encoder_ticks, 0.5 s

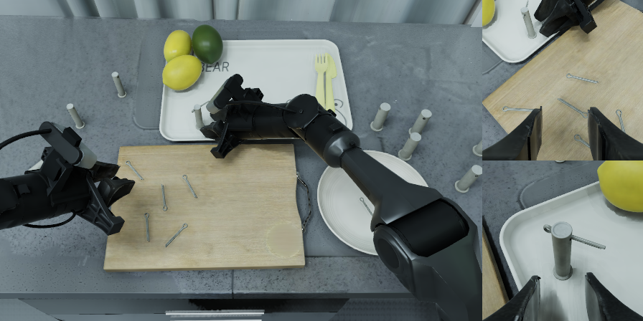R joints 29 132 -107 59 36 -77, 484 84 29, 34 74 -58, 91 -42 0, 31. L joints 6 67 -52 -45 52 69, 300 200 145, 55 -49 -68, -68 -73 -2, 29. Camera 5 11 705, 51 2 -86, 3 -100 -1
2381,3552,828,2719,2453,1177,31,2113,2812,1453,1531,2640,2828,29

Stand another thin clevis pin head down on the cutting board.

2328,3425,970,2755,2482,1112,32,2229,2931,1365,1532,2708,2927,30
